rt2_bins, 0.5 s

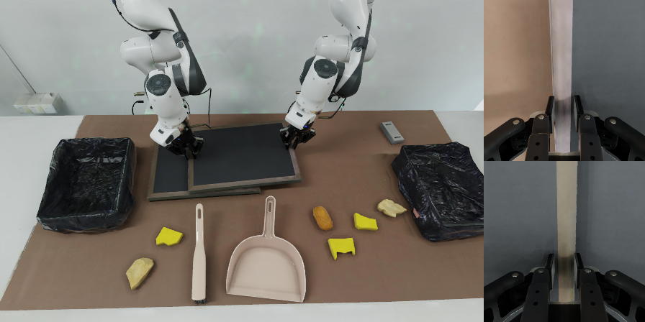R 449 -230 70, -4 11 -99, 8 -99 -12, 25. L 416 146 79, 0 -15 -99, 8 -99 15, 25. Camera 1092 -55 889, -60 1 -80, 2 100 0

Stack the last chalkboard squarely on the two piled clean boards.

0 129 101 125 127 129 126 255 131 101 125 130 128 127 254
